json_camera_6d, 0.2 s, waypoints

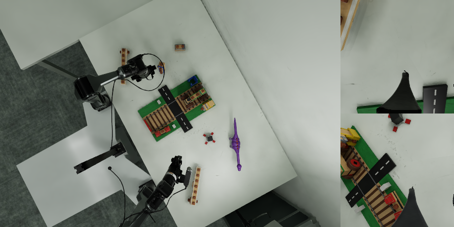R 46 252 1127, 32 -34 88, -12 91 40, 47. L -141 -217 1231, 3 2 100, 90 -44 -2, 58. Camera 1331, 0 -4 -100
{"right": {"position": [0.046, 0.252, 1.127], "rotation": [0.939, 0.238, -0.250, -0.125, 0.910, 0.395], "gripper": 0.047}, "left": {"position": [-0.141, -0.217, 1.231], "rotation": [-0.437, -0.899, 0.030, 0.899, -0.438, -0.017], "gripper": 0.058}}

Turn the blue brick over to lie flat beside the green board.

{"right": {"position": [0.046, 0.252, 1.127], "rotation": [0.938, 0.237, -0.251, -0.124, 0.910, 0.395], "gripper": 0.048}, "left": {"position": [-0.136, -0.223, 1.219], "rotation": [-0.313, -0.937, -0.155, 0.950, -0.311, -0.041], "gripper": 0.059}}
